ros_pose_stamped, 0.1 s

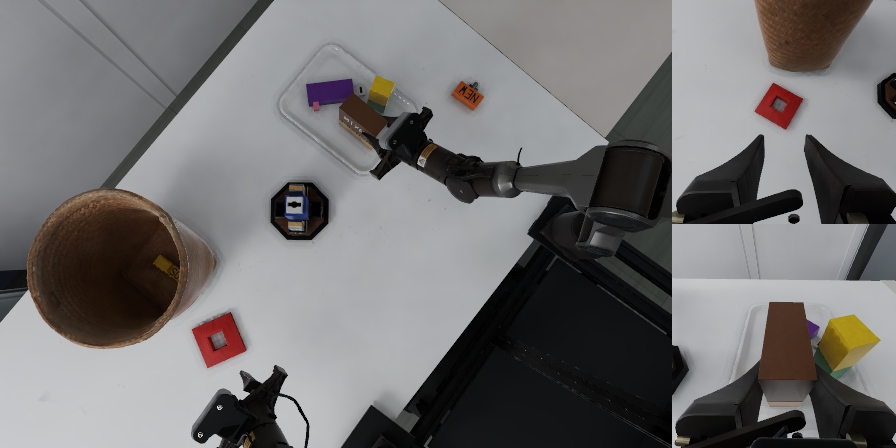R 435 -202 83, 86 0 -52, -1 -100 0, 41. L 323 323 173, 57 3 -82, 4 -100 -1, 42. Camera 335 44 938, 5 -6 -100, -77 -64 0
right_pose: {position: {x: 0.4345, y: -0.2022, z: 0.0831}, orientation: {x: 0.871, y: -0.003, z: 0.492, w: 0.001}}
right_gripper: {position: 0.0407}
left_pose: {position: {x: 0.3229, y: 0.3235, z: 0.1727}, orientation: {x: -0.954, y: -0.020, z: -0.300, w: 0.012}}
left_gripper: {position: 0.0423}

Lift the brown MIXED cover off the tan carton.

right_pose: {position: {x: 0.4341, y: -0.2013, z: 0.1199}, orientation: {x: 0.868, y: -0.001, z: 0.497, w: -0.002}}
right_gripper: {position: 0.0000}
left_pose: {position: {x: 0.3229, y: 0.3237, z: 0.1728}, orientation: {x: -0.953, y: -0.020, z: -0.301, w: 0.012}}
left_gripper: {position: 0.0424}
